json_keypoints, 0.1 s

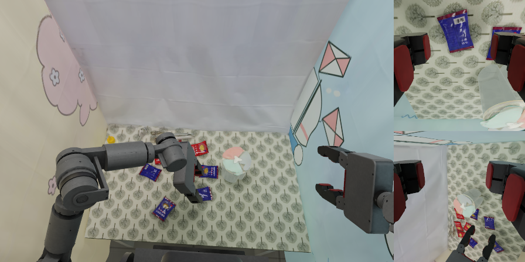R 380 -398 439, 56 1 -83, -83 -3 -56, 106. L 396 21 105, -1 -24 -97, 100 -3 0, 106. Camera 37 11 1261, 49 3 -87, 6 -100 0
{"right": {"points": [312.5, -399.4, 538.4, 432.0, -396.4, 474.6, 327.9, -400.5, 403.8]}, "left": {"points": [396.5, 49.4, 221.4, 458.7, 18.7, 105.0, 332.8, 22.9, 104.8]}}

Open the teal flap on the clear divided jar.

{"right": {"points": [312.5, -399.3, 538.4, 432.0, -396.4, 474.6, 327.9, -400.5, 403.8]}, "left": {"points": [390.4, 43.1, 212.6, 452.4, 10.4, 96.6, 326.5, 14.7, 96.5]}}
